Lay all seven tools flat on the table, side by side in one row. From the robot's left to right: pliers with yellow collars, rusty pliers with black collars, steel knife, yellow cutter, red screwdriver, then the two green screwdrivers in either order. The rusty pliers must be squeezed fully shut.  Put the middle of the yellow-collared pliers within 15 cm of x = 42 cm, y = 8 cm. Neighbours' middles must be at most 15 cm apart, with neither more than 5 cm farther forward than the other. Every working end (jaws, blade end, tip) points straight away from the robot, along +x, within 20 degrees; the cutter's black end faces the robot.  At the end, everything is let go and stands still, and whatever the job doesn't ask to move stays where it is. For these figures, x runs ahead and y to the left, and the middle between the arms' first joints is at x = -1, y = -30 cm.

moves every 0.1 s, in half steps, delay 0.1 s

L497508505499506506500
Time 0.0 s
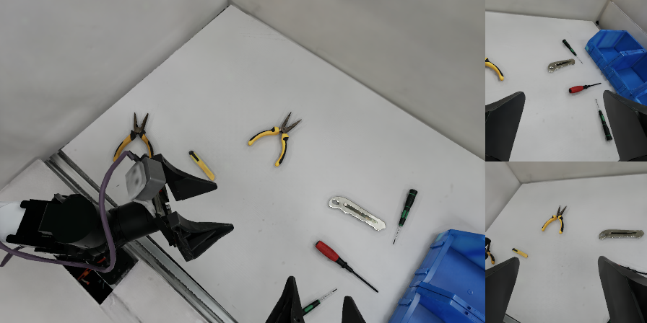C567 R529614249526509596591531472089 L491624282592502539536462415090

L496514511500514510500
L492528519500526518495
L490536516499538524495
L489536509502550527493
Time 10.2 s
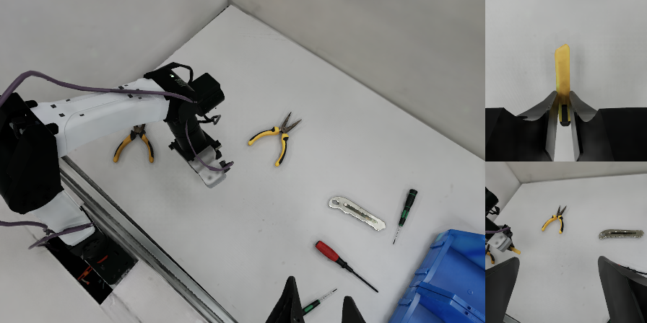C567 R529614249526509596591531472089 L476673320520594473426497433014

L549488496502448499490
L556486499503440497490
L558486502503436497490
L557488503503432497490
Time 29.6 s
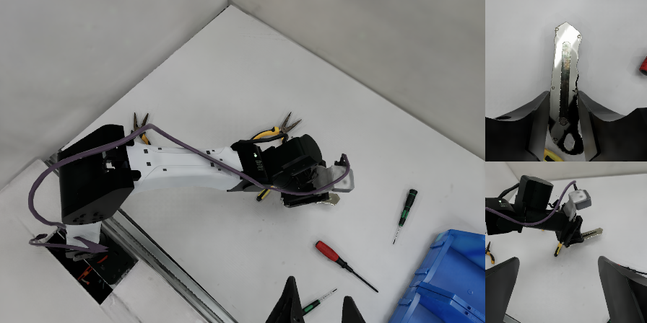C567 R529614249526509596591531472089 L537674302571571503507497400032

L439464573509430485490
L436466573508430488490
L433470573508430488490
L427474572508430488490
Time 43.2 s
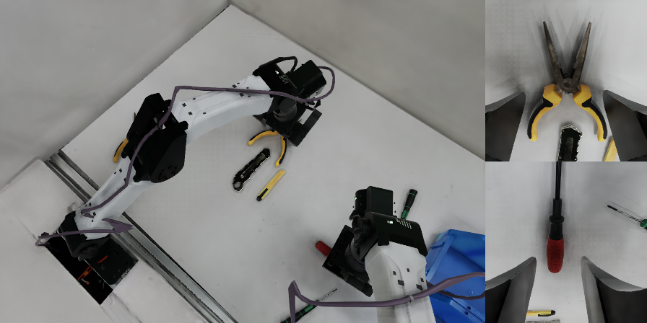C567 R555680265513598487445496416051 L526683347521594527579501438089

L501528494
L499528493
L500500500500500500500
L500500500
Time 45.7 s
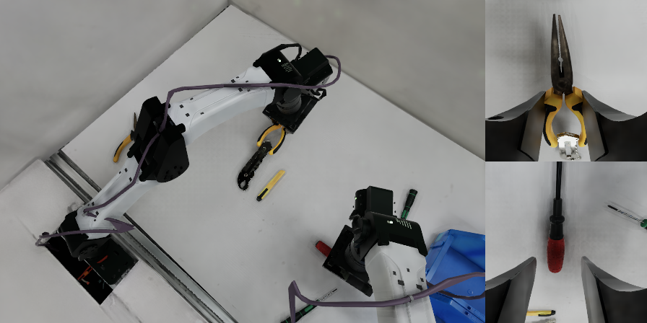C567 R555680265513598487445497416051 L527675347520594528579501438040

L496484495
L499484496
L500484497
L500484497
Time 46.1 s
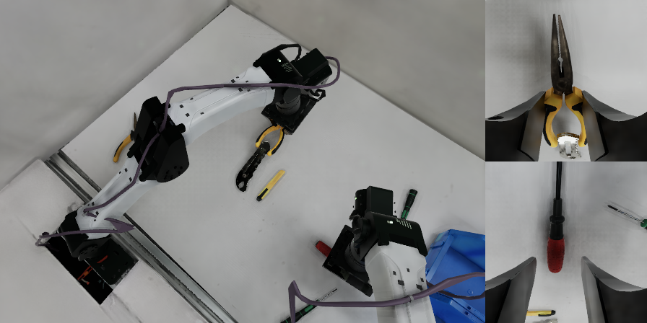C567 R555680265513598487445497416051 L526675347519594527579502438040

L500484497
L502484499
L503480500
L504480502503502495490
L504480502503502495490
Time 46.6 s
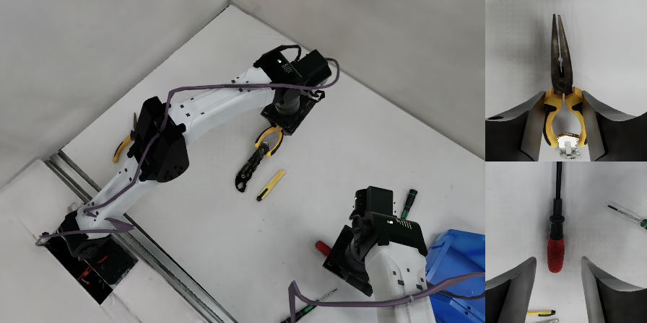C567 R555680265513598487445497416051 L526675347519595527579502438040

L506482501503502495490
L509486505502500493490
L508496504
L508502504
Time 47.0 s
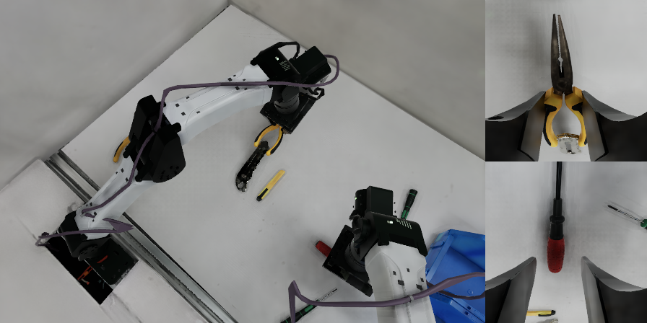C567 R555680265513598487445497416051 L526672346520594527579501438040

L505504503
L504504505
L503504503
L501504502
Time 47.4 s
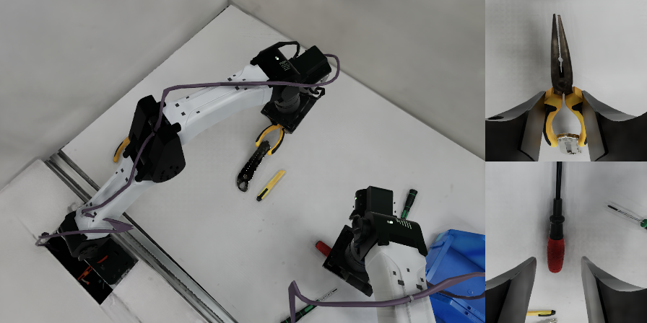C567 R555680265513598487445497416051 L526672347522594527579500438040

L498504501
L498504501
L498504501
L477500503
L455498505500498503490
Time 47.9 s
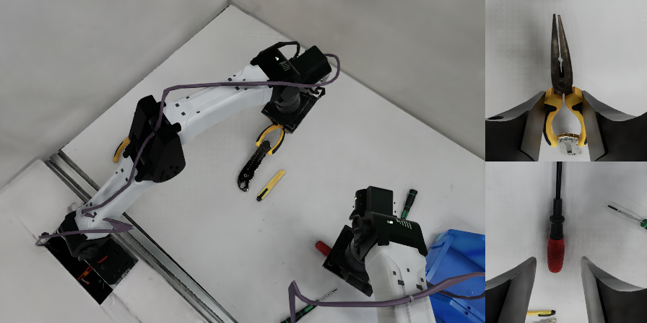C567 R555680265513598487445497416051 L526673347522594528579500438040

L429490508
L419474517502496499490
L425466528506496495490
L424468531506496495490
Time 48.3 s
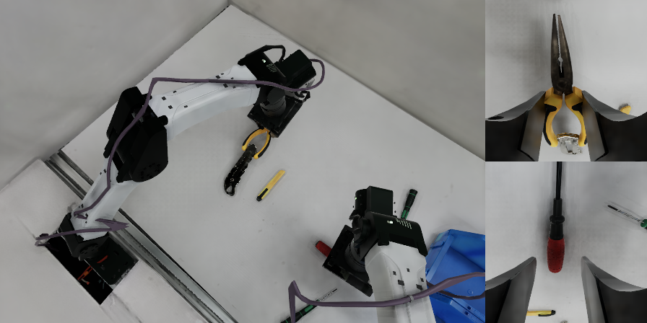C567 R555680265513598487445497416051 L514673346518595526580501440040

L425480525505498496490
L420492519
L413498517501500502490
L411498518501500502490
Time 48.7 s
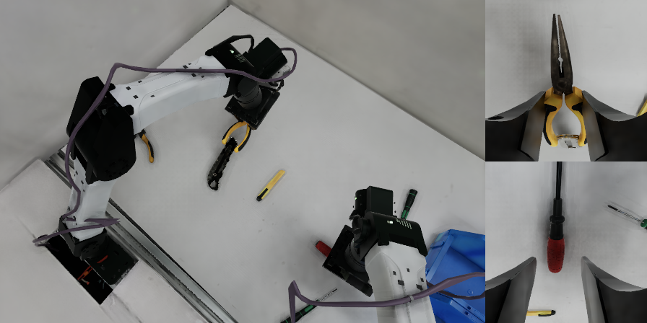C567 R555680265513598487445497416051 L501671348518595527582501443040

L413496520503498500490
L414498518
L411500518502500499490
L416502517
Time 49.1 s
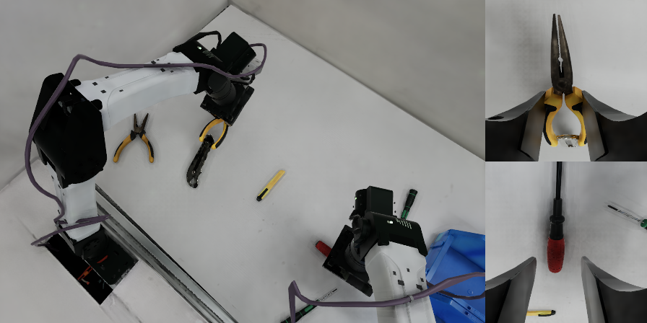C567 R555680265513598487445497416051 L486670350517594529584501446040

L415506515501500502490
L415510515
L432510512
L441524510498504501490
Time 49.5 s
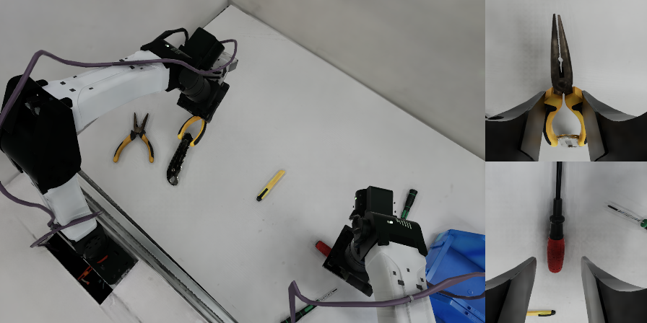C567 R555680265513598487445497416051 L472670352516594530586502449040

L448536512498504501490
L465550508
L478558505
L497550505
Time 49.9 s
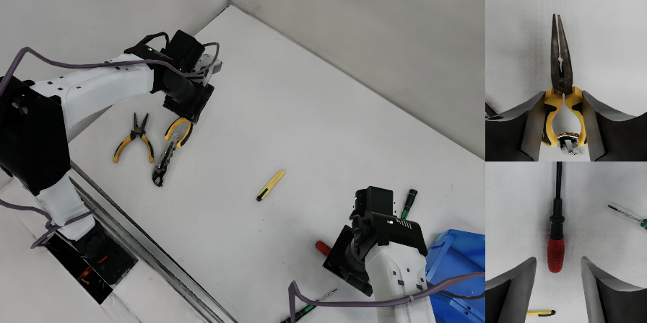C567 R555680265513598487445497416051 L465675353515594529586501450040

L502544506
L504542505
L503546503
L500550500495502504490
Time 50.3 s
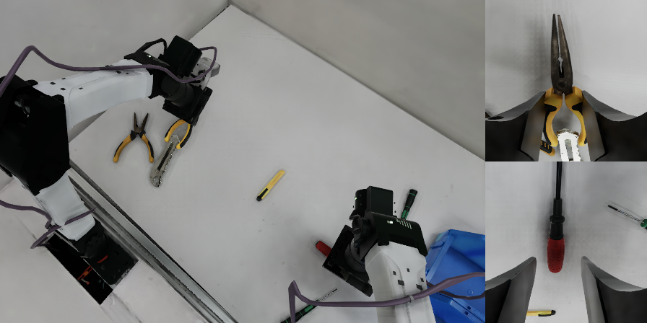C567 R555680265513598487445497416051 L465677354517594531586501449040

L500552500495502504490
L499556498494502505490
L497558497492502506490
L496554495492502506490
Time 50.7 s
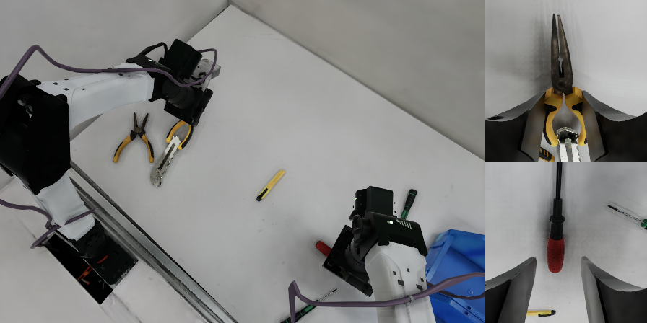C567 R555680265513598487445497416051 L466680354518593532586501449040

L496534495492502506540
L495518494492502506540
L495516494492502506540
L495516494492502506514
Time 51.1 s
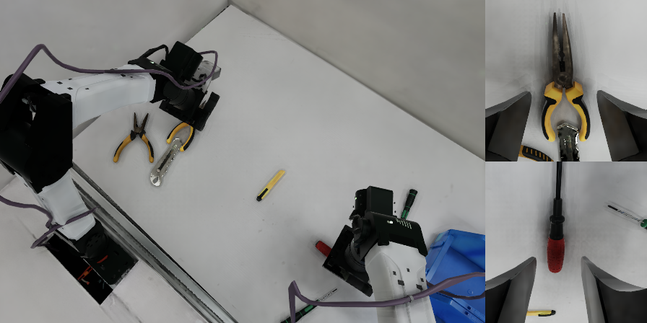C567 R555680265513598487445497416051 L466681355518593532586501449079

L495516494492502506510
L495516494492502506506
L495516494492502506500
L495516494492502506500
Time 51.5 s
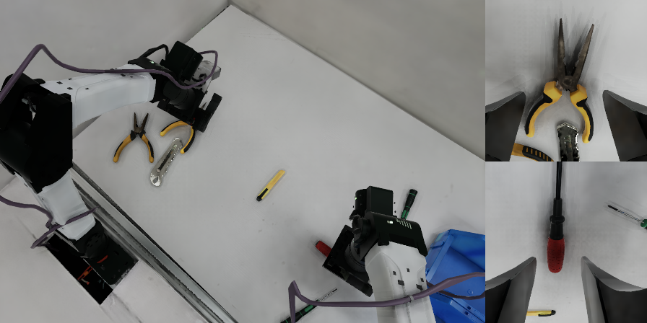C567 R555680265513598487445497416051 L466680355518593532586501449089

L495520494492502506500
L495522491492502506500
L496516493495502504500
L499506496
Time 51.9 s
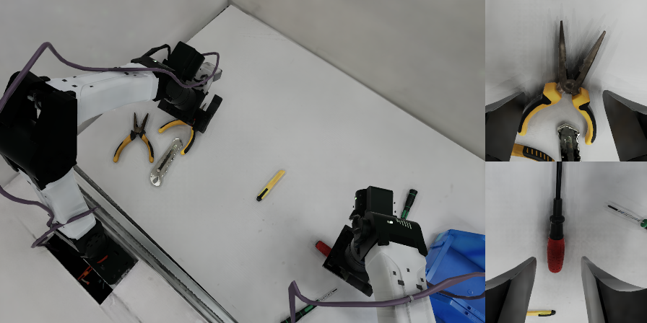C567 R555680265513598487445497416051 L465683354515595529586502448089

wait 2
L501476502
L501454502
L486426496500494500500
L472402492499488498500
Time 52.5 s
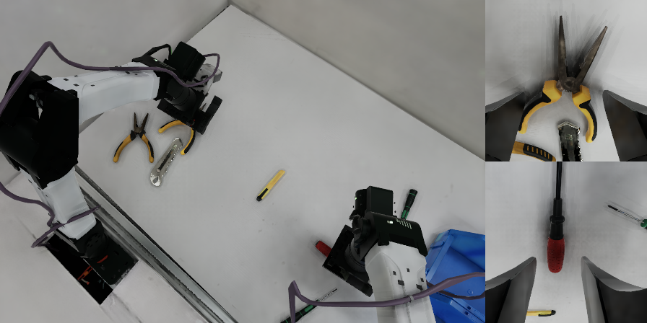C567 R555680265513598487445497416051 L465681354515595528585502448089

L442414480496476501500
L422434471494464502500
L420462472491462502500
L413486466487458506500
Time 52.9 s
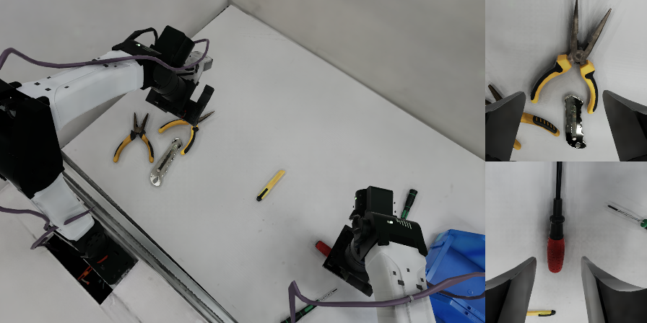C567 R555680265513598487445497416051 L458670352513595528590501456089

L409500458485458507500
L417502459487462506500
L413498460488460504500
L418496466490460503500
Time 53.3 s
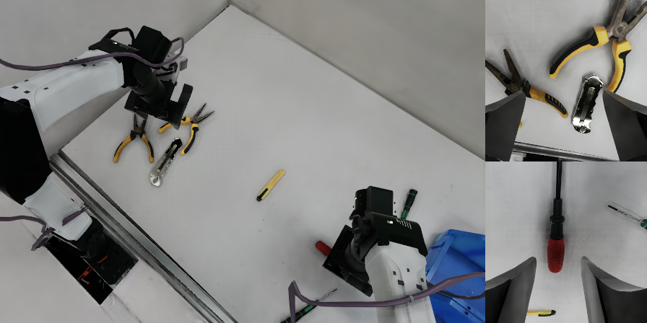C567 R555680265513598487445497416051 L448671348506597523595501469089

L423498465493462504500
L433510469493466504500
L449516469494472502500
L460518476494478502500
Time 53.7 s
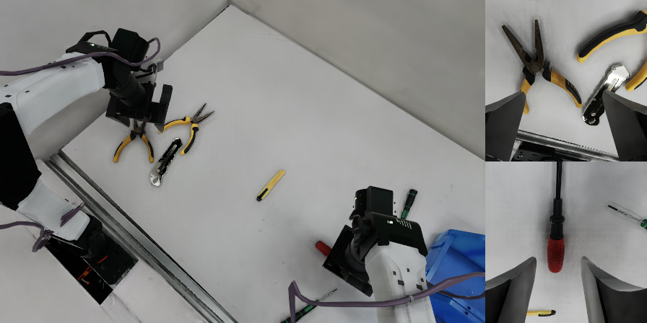C567 R555680265513598487445497416051 L437672345502598519599501485089

L468516483497480503500
L474512490500482500500
L477510493503484500500
L478510495503484500500
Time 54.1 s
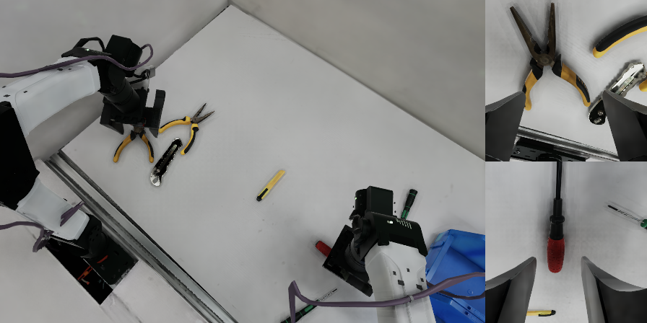C567 R555680265513598487445497416051 L433675342500599515600501491089

L479510496503486500500
L479508496503486500500
L483506498503486500500
L487504497504488499500
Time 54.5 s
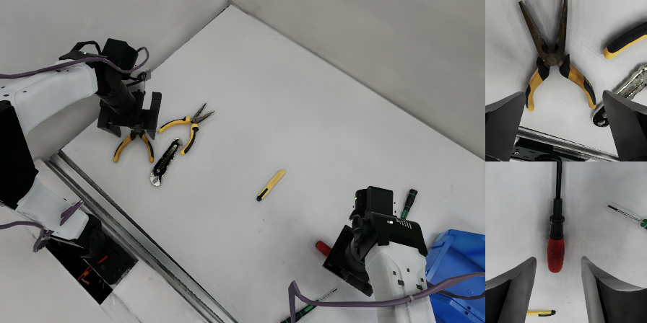C567 R555680265513598487445497416051 L431676341499599514600502494089

L492502499506490501500
L493500498506492501500
L493498501506492501500
L493496501506492501500
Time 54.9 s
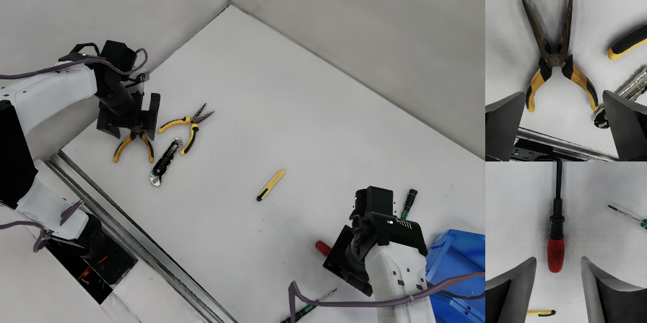C567 R555680265513598487445497416051 L431677341499599515600501495089

L493496501503492500500
L493496501503494500500
L496498501
hold
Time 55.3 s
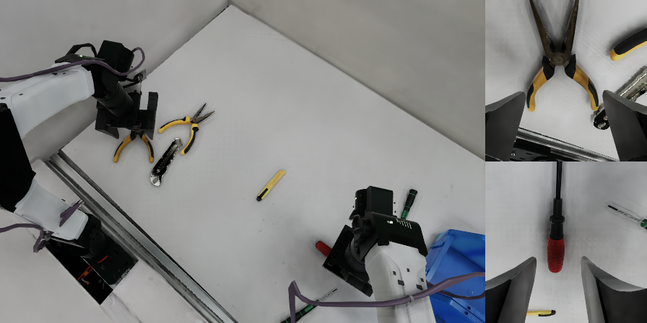C567 R555680265513598487445497416051 L430676341499599516600501498089

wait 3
L498506501
L498512504
L497516505
L497516505
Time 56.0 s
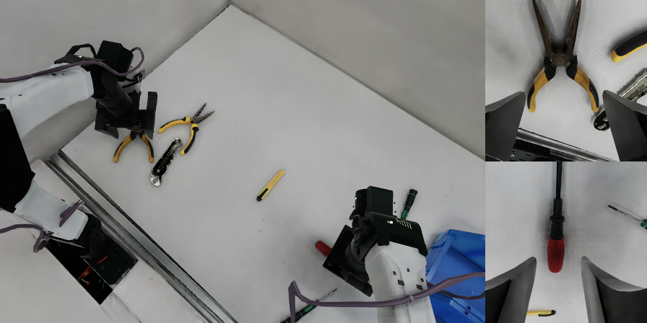C567 R555680265513598487445497416051 L430677342499598517600501499089

L495520507
L495524507
L494528505
L494528502494502502500
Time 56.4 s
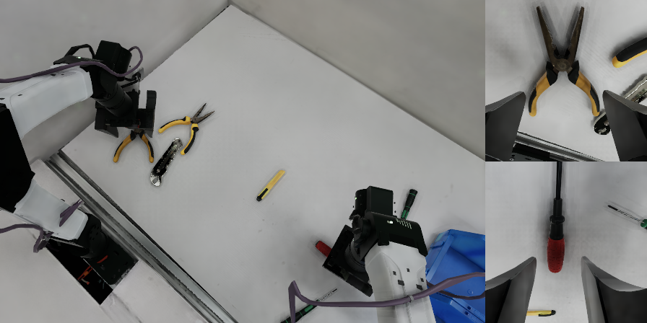C567 R555680265513598487445497416051 L429677343499598519600501500089

L497530500494502502500
L499530498494502502500
L499532498494504502500
L499534498494504502500
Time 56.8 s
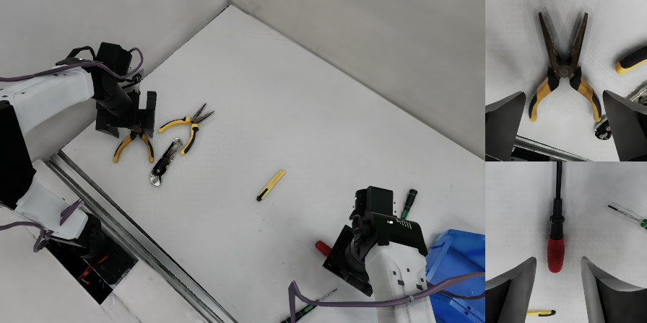C567 R555680265513598487445497416051 L429679343499598519600501500089

L499536498494504502500
L497534497496504501500
L499534496496504501500
L499534498
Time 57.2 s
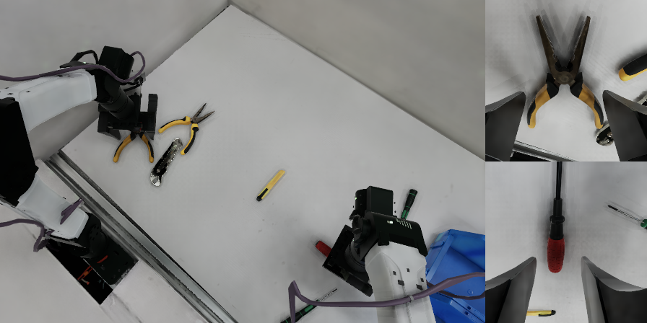C567 R555680265513598487445497416051 L429682343499598519600501500089

L500532500496504501500
L500534500496502501500
L499534498493502501500
L500500500500500500500
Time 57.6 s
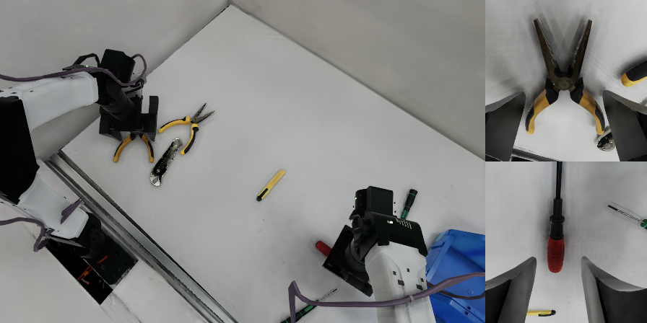C567 R555680265513598487445497416051 L429684343499598519600501500089

hold
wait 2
L500502500500500500460
L500502500500500500460
L500502500500500500460
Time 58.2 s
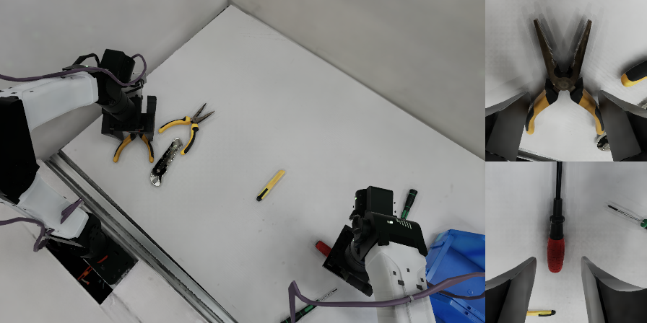C567 R555680265513598487445497416051 L429684344499598520600501501051

L500502497497500500460
L502502496497500500460
L502502496497500500460
L502502496497500500460
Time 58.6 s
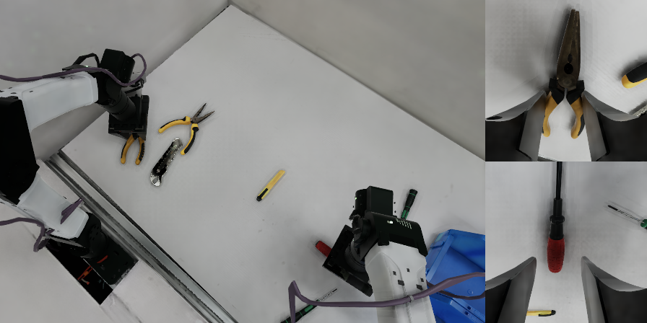C567 R555680265513598487445497416051 L428684344498598520600502501042

L502502496497500500460
L502502496
hold
L500486497
L500470497
L500444497
L501420502
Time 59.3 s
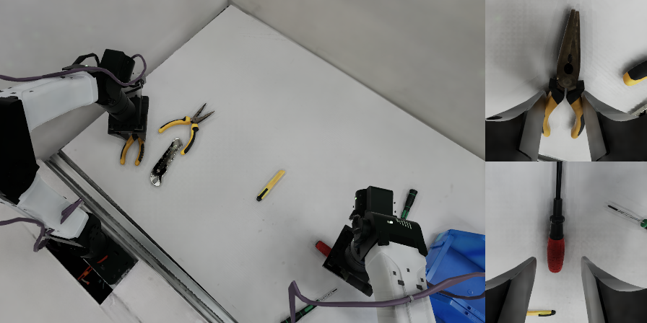C567 R555680265513598487445497416051 L428683342498599516600502501042

L503426510
L502442509507500496490
L503466503
L503480500
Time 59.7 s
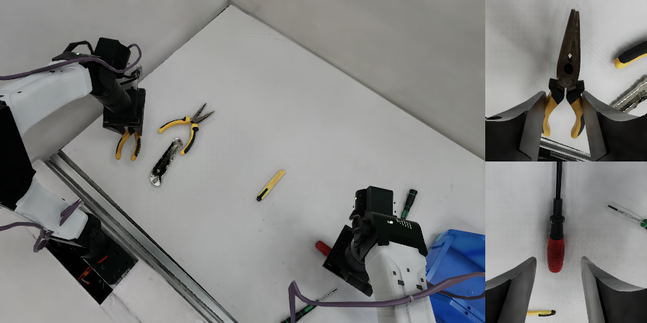C567 R555680265513598487445497416051 L428676343498598517600502501042

L503482503
L504482507
L502482509
L503484510
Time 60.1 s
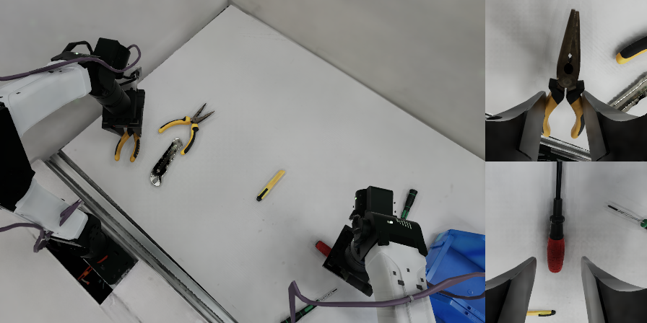C567 R555680265513598487445497416051 L428675342498599517600502501042

L502488509
L502494506
hold
hold
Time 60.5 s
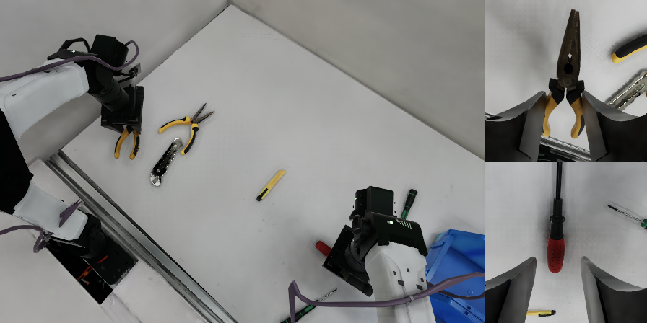C567 R555679265513598487445497416051 L428673343498598519600501501042

hold
L520496499498506501490
L540492496498512501490
L565486491498518501490
L585488485498522501490
L579492482496518501490
L576498482494518502490
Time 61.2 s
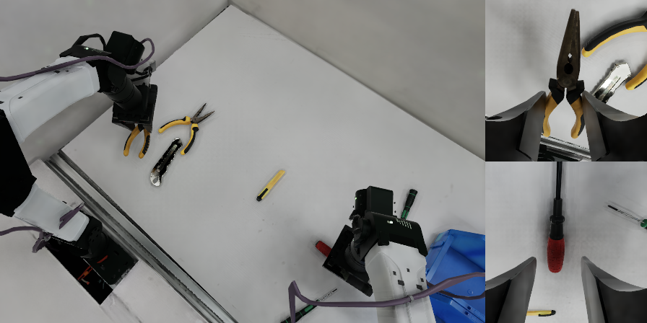C567 R555679265513598487445497416051 L440669343502598521599500489042

L577502484493518504490
L580510481491520505490
L586518479492520506490
L585520477492520506490
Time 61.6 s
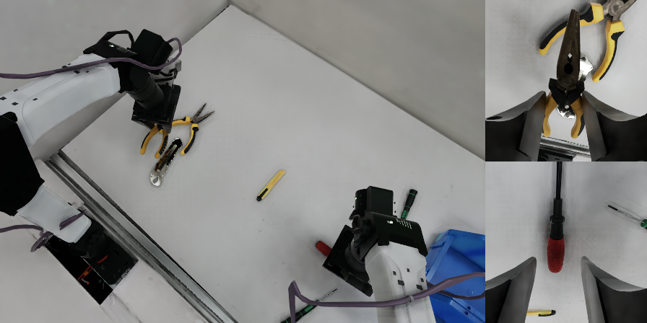C567 R555679265513598487445497416051 L452667342505598521598499479042

L583520481492520506490
L584520483494520508490
L585522485494520508490
L579524482494520508490
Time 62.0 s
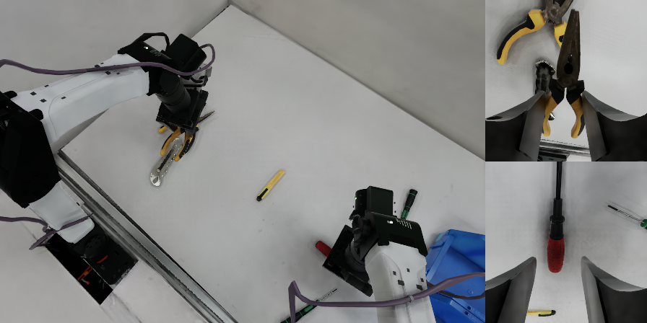C567 R555679265513598487445497416051 L468667339508598519594499466042

L579528482495520509490
L577530481496520508490
L560530485496516508490
L551542487496514508490
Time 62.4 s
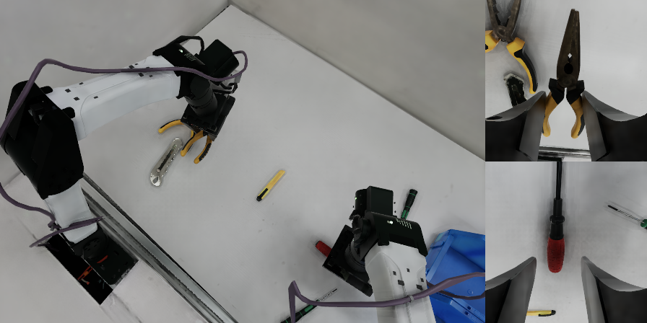C567 R555679265513598487445497416051 L482668338510598517589499455042

L544552487496512508490
L529564492496508508490
L518572493498506507490
L510566500
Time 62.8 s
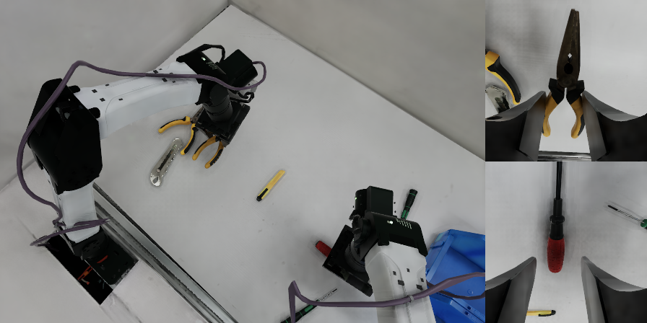C567 R555679265513598487445497416051 L487673336508599515587500451042

L503562503
L500560500
L497560500498500507490
L496560498498500507490
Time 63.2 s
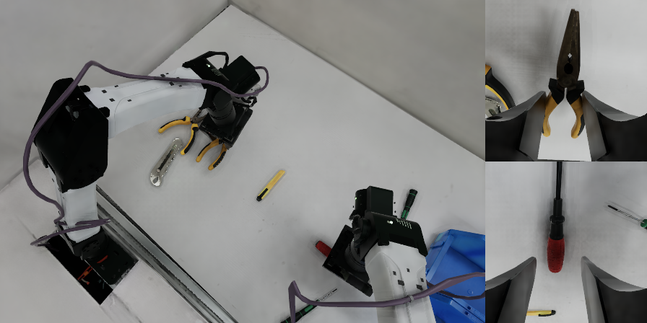C567 R555679265513598487445497416051 L488677337510598516587500451042

L495558497498500507490
L493560495498500507490
L493558495498500507490
L493552495499500506490
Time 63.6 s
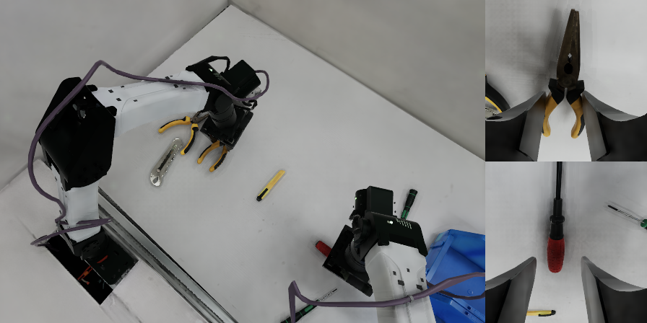C567 R555679265513598487445497416051 L488680337509598516587500451042

L493534495499500506538
L493518495499500506538
L493514495499500506535
L493514495499500506500
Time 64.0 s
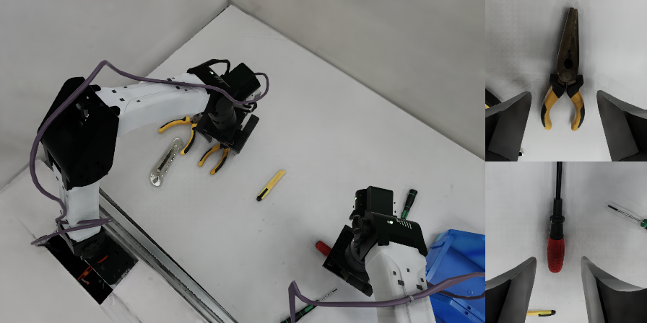C567 R555679265513598487445497416051 L488681337509598516587500451078

L493514495499500506500
L493514495499500506500
L493514495499500506500
L495514497499500506500
L495514497499500506500
L495514497
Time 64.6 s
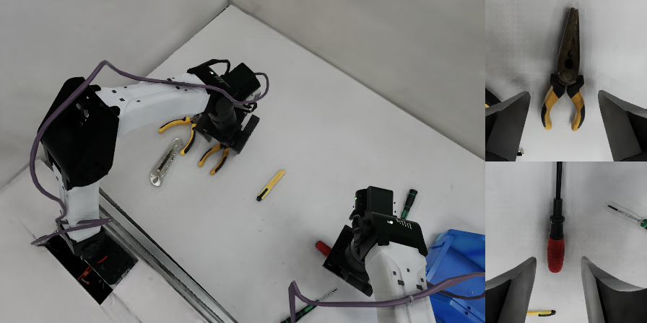C567 R555679265513598487445497416051 L488681337509598516587500451078

L495514497
L495514497
L496512495
L496508495
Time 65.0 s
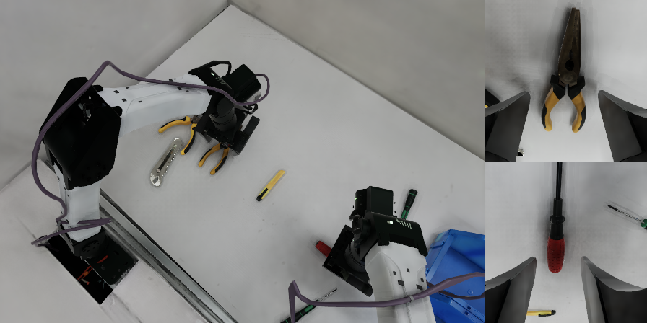C567 R555679265513598487445497416051 L488683337507598516587502451078

L497504497
hold
hold
hold
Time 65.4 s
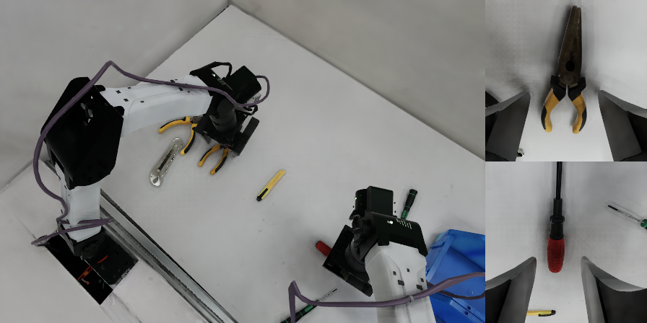C567 R555679265513598487445497416051 L487683336507599515587502451078

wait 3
L501478502
L501458502
L491424495502500499500
L487392493506500495500
L460376476514500489500
L437366461523502484500
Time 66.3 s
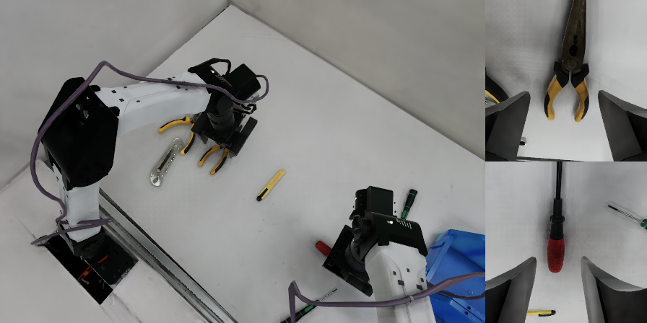C567 R555679265513598487445497416051 L485676334505599514587503451078

L424382454526502481500
L425410455526502484500
L438436465521502488500
L459462482516502492500
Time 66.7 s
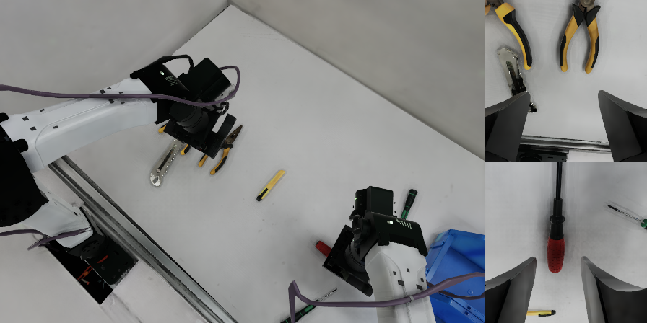C567 R555679265513598487445497416051 L473661325513596525587501451078

L470466488515502493500
L474468493515502493500
L474466493515502493500
L477464493516504492500
